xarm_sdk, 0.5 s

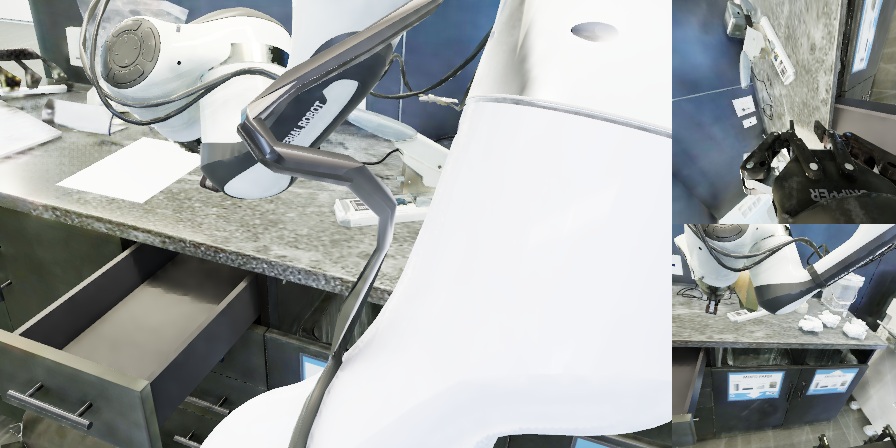R 554 451 204, 76 14 -64, -65 10 -75, 41. Camera -143 -21 571, 78 38 -49, 43 -90 0
arm.set_servo_cartesian([553.9, 451.0, 203.7, -130.3, 9.6, -87.3])
arm.set_gripper_position(392)

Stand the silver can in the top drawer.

arm.set_servo_cartesian([602.3, 404.1, 229.5, -131.9, 10.1, -90.0])
arm.set_gripper_position(391)
